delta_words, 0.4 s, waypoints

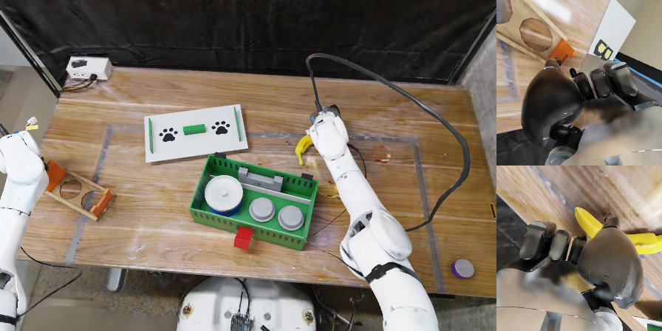R 250 1015 633, 35 94 -5, -14 0 -99, 59, tips -34 -127 242, -32 -198 243, -7 -144 142, 13 -146 137, 32 -150 128. L -607 936 474, 4 98 -17, -89 11 45, 27, tips -33 150 231, -33 186 232, -12 153 144, 5 159 133, 24 162 123. Camera 1038, 0 89 46, 100 0 0

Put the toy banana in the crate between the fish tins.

R left 1 tipaway 0 close 59t507484497i505518497 L right 0 tipaway 0 open 2t500500500i500500500
